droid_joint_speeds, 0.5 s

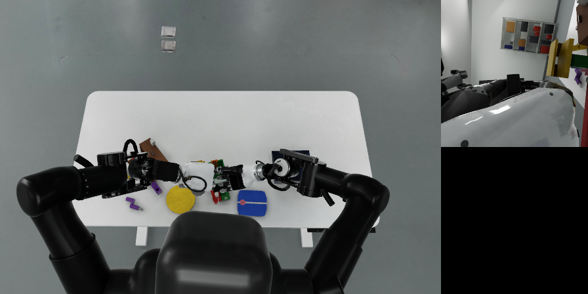R joints 83 -34 -19 90 53 3 -26, 356 11 224, 16 98 10, 12 8 -99, 15, tips -19 118 200, -20 161 220, -32 110 174, -53 115 167, -72 125 156. L joints -126 24 44 -106 91 11 -16, 297 43 255, -7 16 -98, -3 -99 -16, 17, tips 30 117 189, 33 171 200, 39 126 149, 60 131 142, 82 135 135. Camera 15 -40 1221, 40 1 -92, -2 -100 -2

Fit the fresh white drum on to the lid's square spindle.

[0.00, 0.00, 0.00, 0.00, 0.00, 0.00, 0.00, 1.00, 0.000, 0.000, 0.000, 0.000, 0.000, 0.000, 0.000, 0.000, 0.000, 0.000, 0.000, 0.000, 0.000, 0.000, 0.000, -0.09, 0.04, -0.05, 0.07, -0.18, -0.12, -0.09, 0.74, 0.000, 0.000, 0.000, 0.000, 0.000, 0.000, 0.000, 0.000, 0.000, 0.000, 0.000, 0.000, 0.000, 0.000, 0.000]
